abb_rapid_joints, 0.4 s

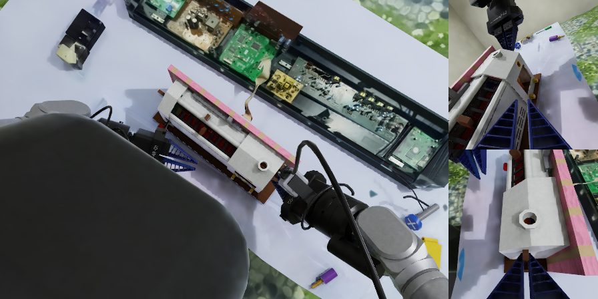R joints -49 -65 89 -94 39 -20 -13, 281 -125 121, 7 73 -68, 100 -9 0, 8. L joints -3 38 -46 -68 -24 -52 87, 208 56 115, 27 -95 -18, -87 -16 -47, 15. Camera 145 -71 989, 15 10 -98, 54 -84 0
T_ROB_R: MoveAbsJ [-49.1,-65.0,88.7,-93.7,38.9,-20.4,-12.5], vmax, fine, tool0;
T_ROB_R: g_MoveTo 7.9;
T_ROB_L: MoveAbsJ [-3.2,38.2,-46.2,-68.2,-24.4,-52.1,86.6], vmax, fine, tool0;
T_ROB_L: g_MoveTo 15.2;

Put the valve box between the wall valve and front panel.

T_ROB_R: MoveAbsJ [-49.3,-64.9,88.6,-93.4,38.8,-20.7,-12.5], vmax, fine, tool0;
T_ROB_R: g_MoveTo 22.4;
T_ROB_L: g_MoveTo 15.4;
